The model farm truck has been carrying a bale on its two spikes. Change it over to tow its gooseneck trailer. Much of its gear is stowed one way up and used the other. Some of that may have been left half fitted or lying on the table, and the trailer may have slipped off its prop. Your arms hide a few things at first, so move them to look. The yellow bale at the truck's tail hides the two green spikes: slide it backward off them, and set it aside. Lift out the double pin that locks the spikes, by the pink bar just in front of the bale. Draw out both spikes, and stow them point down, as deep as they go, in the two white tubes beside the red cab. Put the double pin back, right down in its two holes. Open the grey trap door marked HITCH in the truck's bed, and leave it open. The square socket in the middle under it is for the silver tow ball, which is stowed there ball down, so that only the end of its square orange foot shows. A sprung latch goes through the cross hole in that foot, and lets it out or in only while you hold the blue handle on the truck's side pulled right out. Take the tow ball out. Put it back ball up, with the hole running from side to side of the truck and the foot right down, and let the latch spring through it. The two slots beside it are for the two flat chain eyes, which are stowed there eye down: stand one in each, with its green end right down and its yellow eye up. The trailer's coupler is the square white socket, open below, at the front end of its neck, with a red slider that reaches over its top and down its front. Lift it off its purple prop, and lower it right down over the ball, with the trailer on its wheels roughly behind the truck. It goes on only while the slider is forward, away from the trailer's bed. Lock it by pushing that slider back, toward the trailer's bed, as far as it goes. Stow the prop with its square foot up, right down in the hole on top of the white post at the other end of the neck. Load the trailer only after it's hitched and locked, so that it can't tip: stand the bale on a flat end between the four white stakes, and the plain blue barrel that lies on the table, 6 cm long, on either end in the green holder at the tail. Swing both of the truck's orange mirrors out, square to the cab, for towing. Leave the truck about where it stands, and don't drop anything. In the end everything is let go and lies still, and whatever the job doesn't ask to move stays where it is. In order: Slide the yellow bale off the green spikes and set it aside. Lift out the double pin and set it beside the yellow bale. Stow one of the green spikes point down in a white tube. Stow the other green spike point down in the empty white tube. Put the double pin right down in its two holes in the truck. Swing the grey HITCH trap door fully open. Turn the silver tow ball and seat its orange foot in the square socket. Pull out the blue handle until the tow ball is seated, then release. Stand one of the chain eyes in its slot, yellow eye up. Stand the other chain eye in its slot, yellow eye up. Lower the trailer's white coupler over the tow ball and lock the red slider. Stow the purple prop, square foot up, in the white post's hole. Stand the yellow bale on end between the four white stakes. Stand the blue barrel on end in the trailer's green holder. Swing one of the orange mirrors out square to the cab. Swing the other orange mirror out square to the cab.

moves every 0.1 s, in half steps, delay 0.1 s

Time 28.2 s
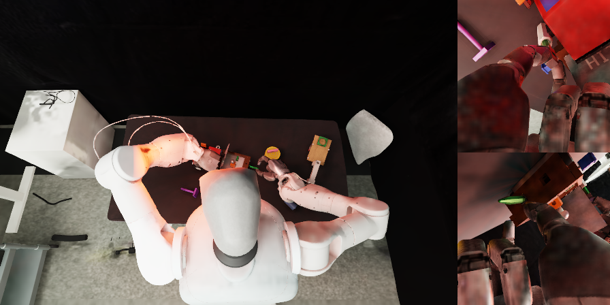C567 R534794353432571519473500404023e618722281 L474782349501596527599503484010e418674310

Le510492503
hold
hold
hold
hold
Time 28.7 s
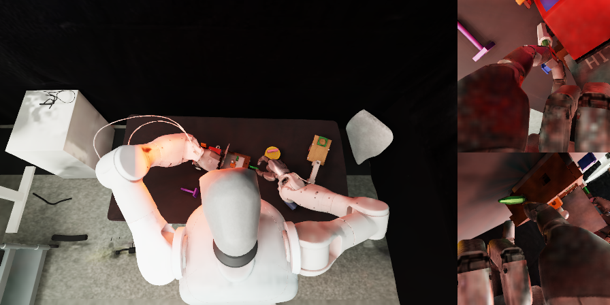C567 R534794353432571519473500404023e618722281 L474782349501596527599503484010e419673310

L500484500
L500468500
L499462502
L500460500
L502462501e515466487
L502466501e521466489
